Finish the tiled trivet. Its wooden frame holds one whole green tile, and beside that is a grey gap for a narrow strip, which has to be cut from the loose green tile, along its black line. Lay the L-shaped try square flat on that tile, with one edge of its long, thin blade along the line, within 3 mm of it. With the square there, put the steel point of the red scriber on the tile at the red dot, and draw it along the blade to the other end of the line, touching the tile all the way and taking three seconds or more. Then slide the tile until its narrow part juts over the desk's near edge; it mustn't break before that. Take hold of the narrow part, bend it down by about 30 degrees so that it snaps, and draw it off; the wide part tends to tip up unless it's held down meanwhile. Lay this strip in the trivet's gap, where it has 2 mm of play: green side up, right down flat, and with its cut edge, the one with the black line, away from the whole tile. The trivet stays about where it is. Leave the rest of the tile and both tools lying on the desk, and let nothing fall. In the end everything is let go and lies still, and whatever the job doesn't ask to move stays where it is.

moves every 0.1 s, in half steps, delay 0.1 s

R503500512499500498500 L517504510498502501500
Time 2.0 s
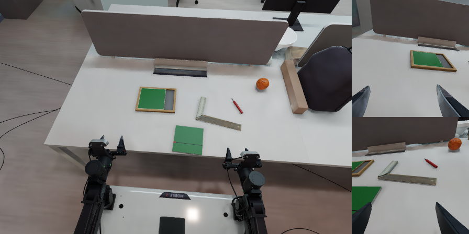C558 R576705332494518598599514503088 L431696345507508599599485494089

R506500521497498497500 L537510521494502502500
R510492545498494492495 L562508537495502504500
R513484561501490489495 L578502549497500503500
R517474584504488484491 L596496561500500500493
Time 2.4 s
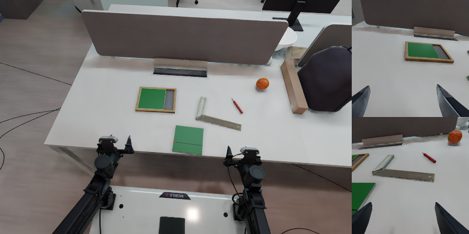C558 R579709337495527596599512502085 L441702349510519598599489492089

R520472596503486482493 L606488568501500498493
R523480604502486483490 L613494570499502498492
R522490602500484485494 L613502570496502499500
R523502599499484488491 L614512568492504500494
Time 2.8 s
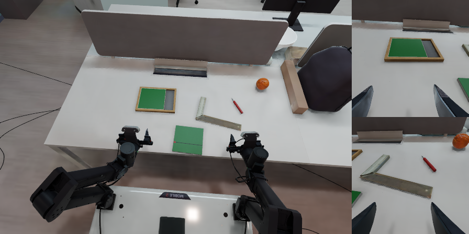C558 R584708354491532594600504508074 L462705361513525596599492489080

R523508597497484490493 L614516566490504503500
R520514596496482493489 L615520564487504504494
R520518594495482495493 L615524564485504506500
R519522592493482496490 L613528562485506506495
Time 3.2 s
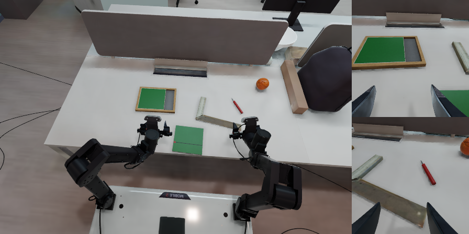C558 R589711373485537592599500517062 L485709375516532593599494486073

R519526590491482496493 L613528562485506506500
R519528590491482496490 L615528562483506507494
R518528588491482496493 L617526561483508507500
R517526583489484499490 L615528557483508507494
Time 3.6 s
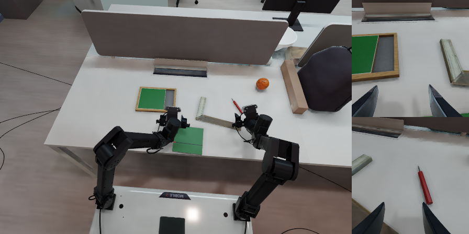C558 R594717392477542588597499525051 L507714388518541589598496482066

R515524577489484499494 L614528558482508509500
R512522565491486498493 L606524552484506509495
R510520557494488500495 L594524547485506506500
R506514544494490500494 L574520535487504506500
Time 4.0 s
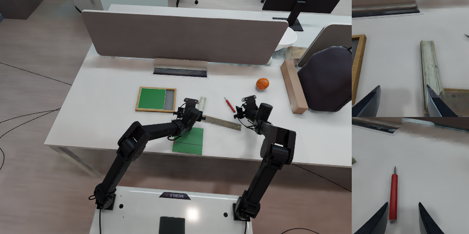C558 R598722407472548583595499532041 L528719400520550584598499478060

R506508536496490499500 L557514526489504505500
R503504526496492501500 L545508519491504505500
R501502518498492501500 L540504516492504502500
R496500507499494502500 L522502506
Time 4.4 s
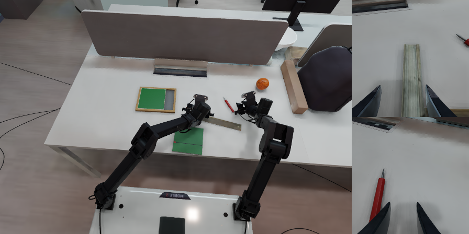C558 R600725414470550581593499536037 L539723406520556581597500476059

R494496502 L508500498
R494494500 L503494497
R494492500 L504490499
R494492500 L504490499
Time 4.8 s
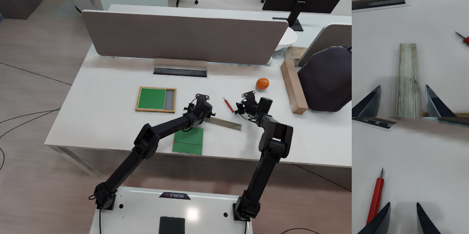C558 R600725414469551580593500537037 L541724407520558579597500475059

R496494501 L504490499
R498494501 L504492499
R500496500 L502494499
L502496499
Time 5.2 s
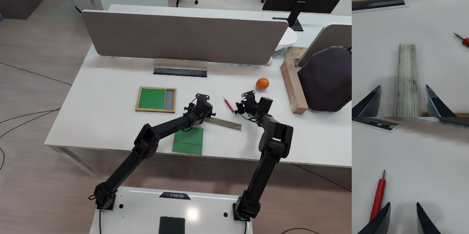C558 R600725414467550580593500538037 L541724406520558579597500475059

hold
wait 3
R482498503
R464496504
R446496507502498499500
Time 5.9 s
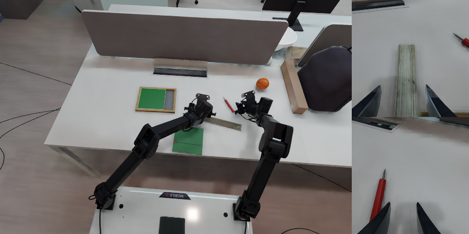C558 R599725414467551580592500538037 L541723406520557579597500475059

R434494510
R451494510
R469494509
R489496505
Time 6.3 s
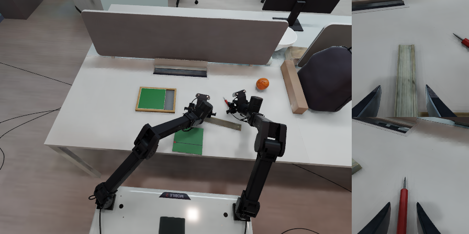C558 R587725415464550579591500541037 L541723406521557579597500475059

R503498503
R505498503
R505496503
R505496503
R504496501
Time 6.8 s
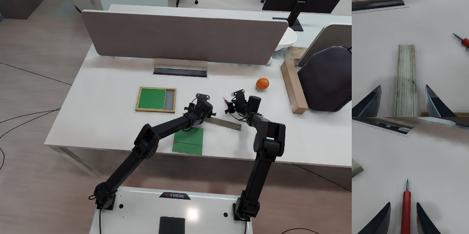C558 R586725416465550579591500540037 L541723406521557579597500475059

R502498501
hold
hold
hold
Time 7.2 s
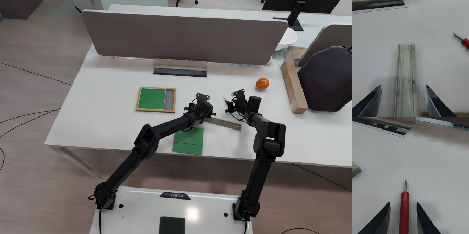C558 R586724416466550580592500539037 L541723406521557579597500475059

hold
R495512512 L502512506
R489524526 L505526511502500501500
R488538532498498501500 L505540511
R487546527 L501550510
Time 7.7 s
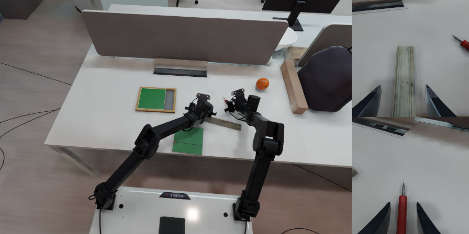C558 R586726419467550580592499539037 L542725407521557580597499475059

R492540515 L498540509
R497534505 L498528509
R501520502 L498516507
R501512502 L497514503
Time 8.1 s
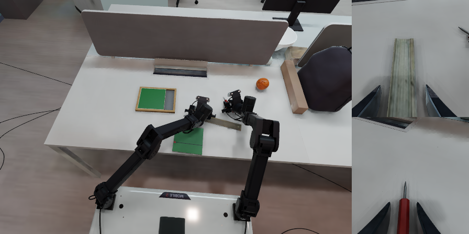C558 R584732421465550579592500540037 L543730408521557580597499475059

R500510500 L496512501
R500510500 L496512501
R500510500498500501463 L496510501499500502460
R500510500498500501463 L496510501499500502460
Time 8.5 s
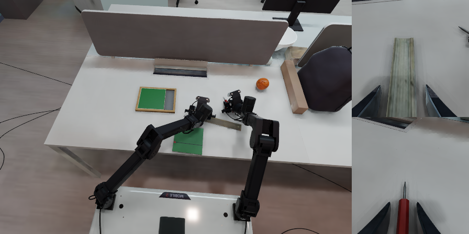C558 R584732421465550579592500540030 L543731408521556580597499475052

R500506500498500501476 L496510501499500502460
R500504500499500498486 L498508501499500502467
R500504500498500499487 L498506501499500502467
R500504500500500500487 L498506501499500502467
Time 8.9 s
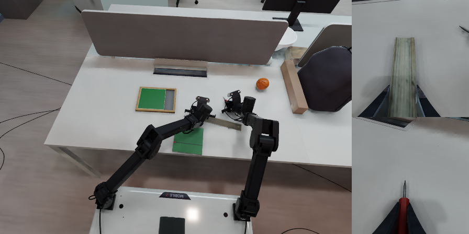C558 R584733421465550579592500540013 L543731408521556580597499475035

R501504498 L496506499
L496506499
R499504498 L498506499
L498506499
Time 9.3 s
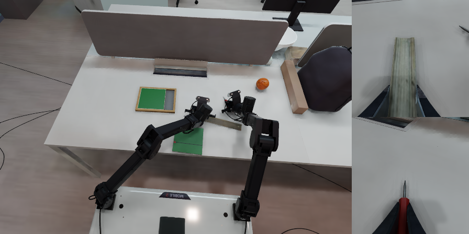C558 R584733422466550580592499540013 L543731408521556580597499475035

L498506499
L498506499
L498506499
L498504499
L498504499
L499504498
L498504499
L499504498
L498504499
R499478498 L498488499
R500456500 L500470500
R499424498 L499450498500500500490
R499392502 L500430500
R494388493507496494490 L498424499505500495490
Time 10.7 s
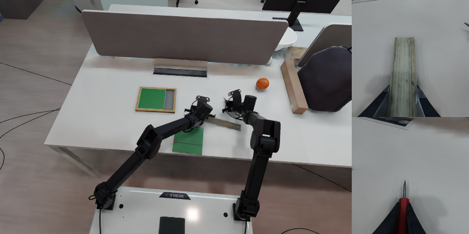C558 R584728420465553577592502540013 L541730407518560578597502475035

R487406483502494491490 L497418497510498491490
R476440459492488488490 L483422484513494486490
R470454444489486484490 L470424473514492484490
R454466415483478478490 L445426453517488481490
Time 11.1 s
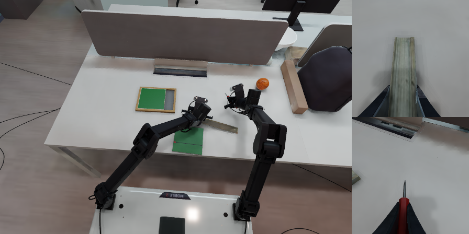C558 R582716415464557574590500544013 L535729402515564575597506475034

R443474393476472473490 L430428441519486480490
R435476377471468471490 L421430433519482480490
R435478369471466469490 L421432433519482478490
R435482364471466469490 L430438441518482476490
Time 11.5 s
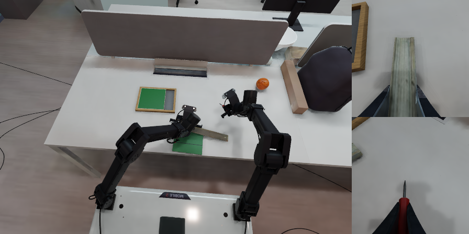C558 R571712394462574555580497559013 L517728386509564576598509481034

R435484364469466469490 L441440452518484476490
R437484364468466467490 L460446469518486476490
R439484361468466467490 L476452480517488479490
R443484369469468471490 L495468497517490479490
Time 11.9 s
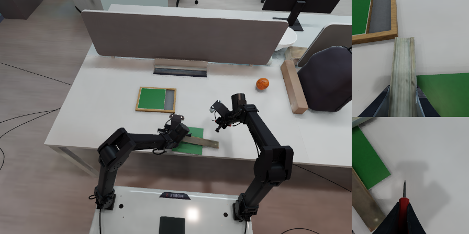C558 R558710369468590529564498577013 L503727374505564577599508487034

R447484376470470473490 L506480507517492481490
R460486399475476476490 L512486513516494481490
R467484418482482480490 L513492515515494486490
R478484444490488486490 L512488513511496489490
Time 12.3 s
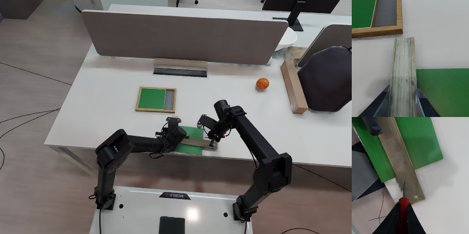C558 R547709347480598505548505588013 L501728372506561579599504490034

R485484461493492490490 L513486509507498490490
R493488481496496495490 L510486507506498492490
R498490494 L510486507506498492490
R501492502 L510486506506498492490
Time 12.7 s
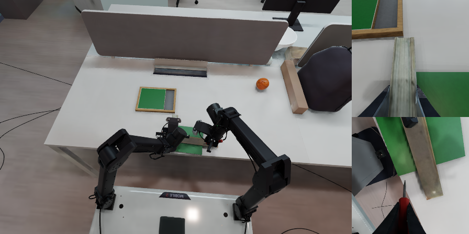C558 R544707340485599499543508590014 L501728373506559581600503491034

R501490502 L510486506504500493490
R501490502 L510486506504500493490
R499492502 L510486506504500493490
R499494502 L509488504504500493490
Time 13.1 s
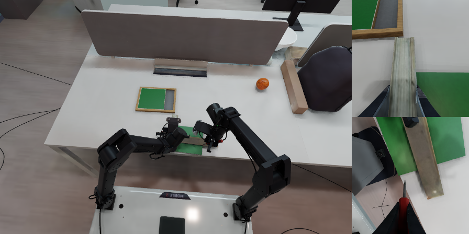C558 R545707340486599499543508590014 L501728373506559581600503491034

R501494502 L509488504502500493490
R501496502 L507488504503500495490
L505488505
L505490505
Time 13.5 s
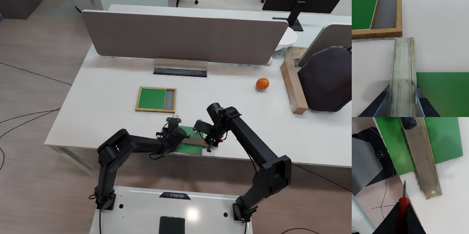C558 R545707340486599500544507590014 L502728373507558581600502490034

L504490505
L503492503
L501494502
L500496500
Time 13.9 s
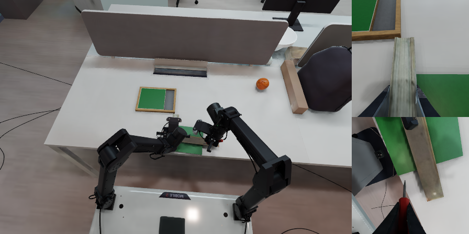C558 R545707340486599500544507590014 L502727374508558581600501490034

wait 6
L498502501502500499490
L498506501504500501490
L498508501
L498512499
L497518497
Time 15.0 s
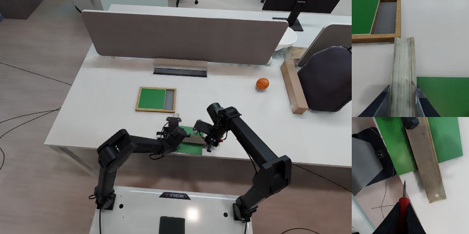C558 R545707340486599500544507590014 L503726374508555583600499491034

L495520497
L495518497
L496514499
L498512499
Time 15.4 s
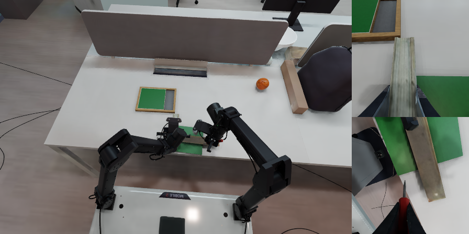C558 R545706340486599500544507590014 L503727374508555583600499491034

L498512499
L495512497
L496512499
L498508499
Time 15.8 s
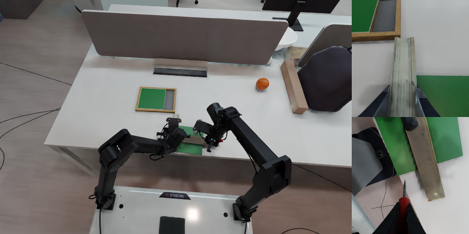C558 R545706340486599500544507590014 L503728374508555583600500491034

L498506499
L498504499
L498504499
L499504498
L498504499
L498504499
hold
L499504498
L499504498
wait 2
L499504498500500500521
L499504498500500500521
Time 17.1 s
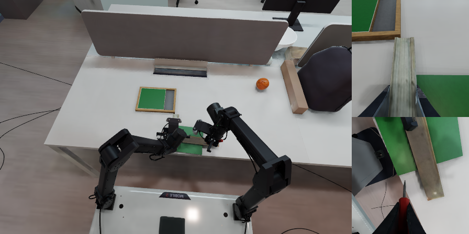C558 R545706340486599500544507590014 L503728374508555583600500490035

L500502500500500500518
hold
hold
hold
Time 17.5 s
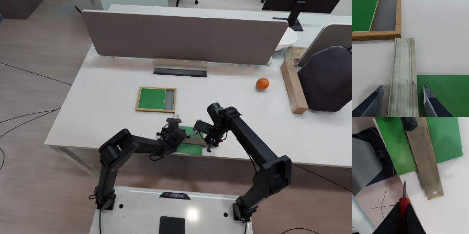C558 R545706340486599500544507590014 L502729374508555583600500491054

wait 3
L499480498
L500460500
R485504504 L494446502
R467510509498496501490 L488446501
R433522521496492501490 L467466501
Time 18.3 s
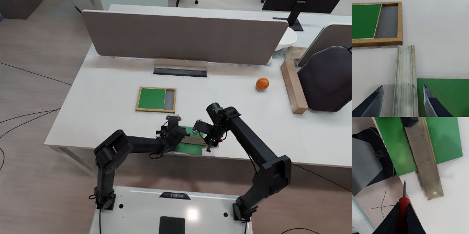C558 R543707341486599500543507590014 L502722374507555583600500491054

R410532527492490502490 L453480503
R394536529493488504490 L418492504
R390534529491488505490 L390492508500504500500
R403530525491490505490 L379490513
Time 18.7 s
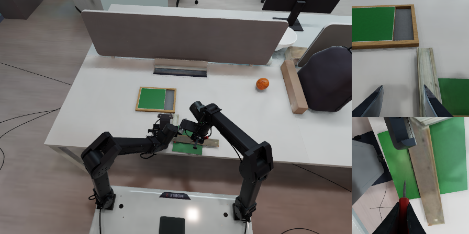C558 R527713346486599495536510593014 L489720374506556582600500492054

R418528519491492505490 L383490512502504499500
R445526511492494502490 L405490510502506501500
R459524509494496502490 L421490507502506501500
R476522504 L450492506502508499500
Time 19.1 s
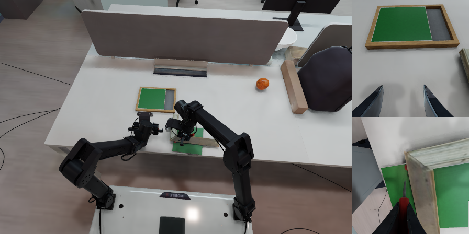C558 R513718351485598491530513594014 L466719376505557582600501494054

R487522504 L468494503502506499500
R492514502 L490494501502506499500
R494508500 L500494500
R497504497 L504494501
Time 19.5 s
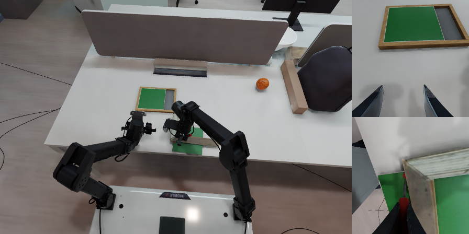C558 R511721352485598490530514594014 L459718377506557582600501492054

R497502497 L504496501
R497502497 L504496501
R497502497 L502496501
hold
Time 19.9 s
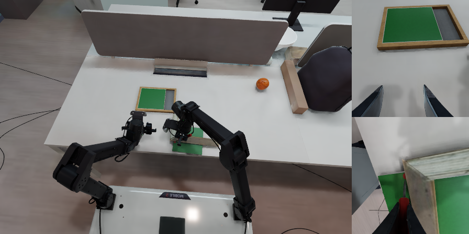C558 R511721352485598490530514594014 L460718377507557582600501491054

hold
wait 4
R500504500
R498510501
R496514501
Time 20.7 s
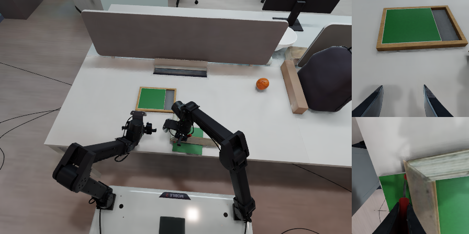C558 R511722351484598489530515594014 L460718377508556582600500490054

R496514501
R496512501
R498510501
R498506501
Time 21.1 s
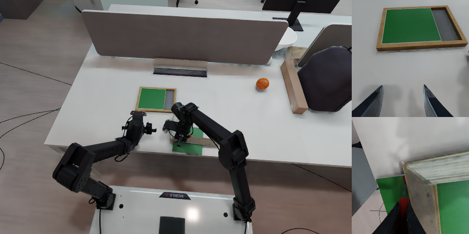C558 R510724351484598489530515594014 L460718377508556582600500490054

R499506502
R498506501
R498506501
R498506501
R499506502
R499506502
R499504502
R499504502
R501504502
R500504500
R501504502
R501504502
R506502500502500499490
R513502501
R516502500500502500490
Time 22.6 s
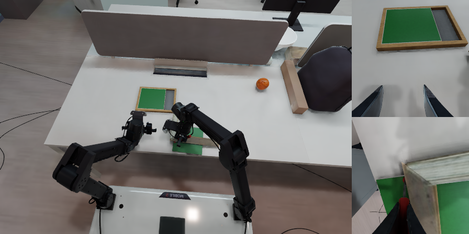C558 R510724351483598490530515594014 L460718377508556582600500490054

R523502500
R529502498499502496490
R534502495498502492490
R538502494498504492490
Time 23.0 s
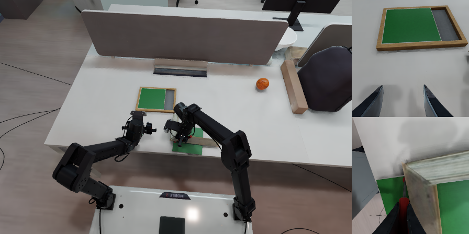C558 R511724351478597490530517594014 L460718377508556582600500490054

R542502495497504490490
R546500495497504488490
R546500495497504488490
R546500493497504488490
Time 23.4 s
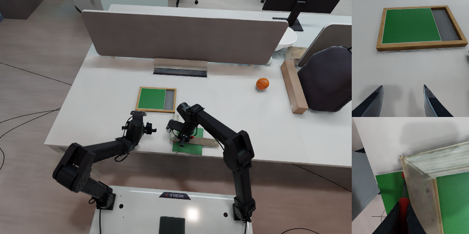C558 R513724351477597489532518593014 L460718377508556582600500490054

R546502493497502488490
R544500494499502488490
R544500494499502488490
R544500494497504488490
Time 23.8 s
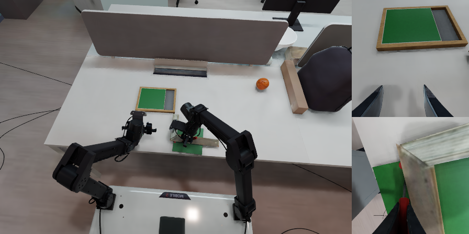C558 R517725350477597488534520592014 L460718377508556582600500490054

R545500496497504488490
R544500494497504488490
R546500493499504488490
R546500493499502488490
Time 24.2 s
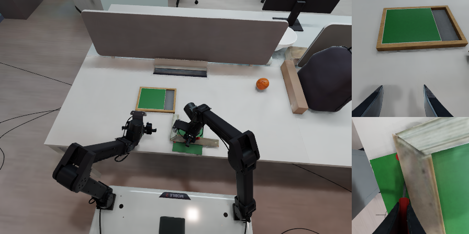C558 R520725350476596487536521591014 L460718377508556582600500490054

R544502494497502488490
R542500495497502488490
R546502493497504488490
R548502493497504488490
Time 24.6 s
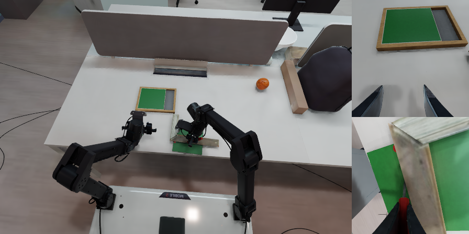C558 R524725350476596486537522590014 L460718377508556582600500490054

R546500493497504488490
R544500494499502488490
R544500494498502486490
R546500493497502488490
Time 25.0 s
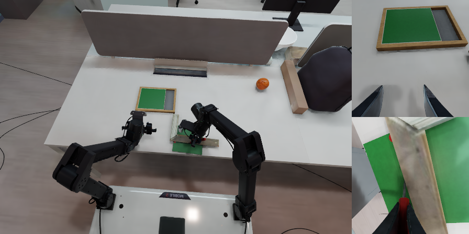C558 R527725349475596485539524589014 L460718377508556582600500490054

R545502492497502488490
R545502492497504488490
R543500492498504486490
R544500494496502487490
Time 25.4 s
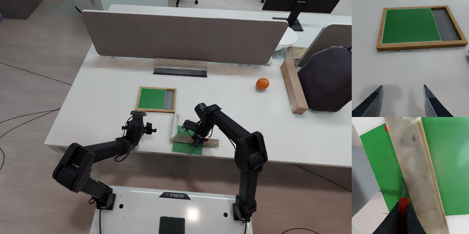C558 R531725348475595485541525588014 L460718377508556582600500490054

R546500493496502487490
R548502493497502488490
R545502492499502488490
R543502492499502488490
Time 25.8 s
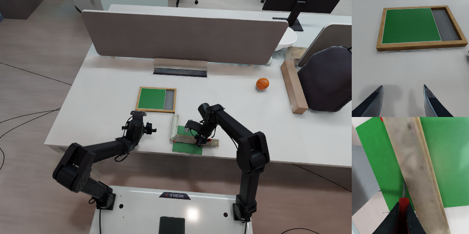C558 R534725348474595484542526587014 L460718377508556582600500490054

R544500494496502487490
R546502493496504487490
R545502492497504488490
R543502492497502488490
